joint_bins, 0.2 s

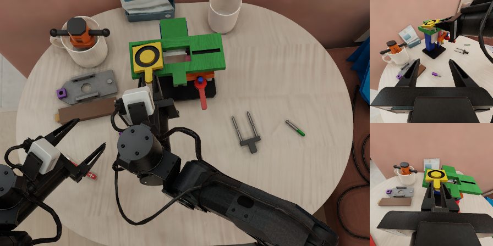R joints 56 134 -97 -22 -53 3, 433 77 209, 98 4 -20, 8 -98 17, 14. L joints -5 98 -14 -71 -38 11, 342 199 176, 72 -67 -20, -68 -73 -1, 69. Camera 159 26 910, 26 -1 -97, -6 -100 0

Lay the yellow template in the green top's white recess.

128 128 129 129 129 148 0 128 128 128 128 128 128 176
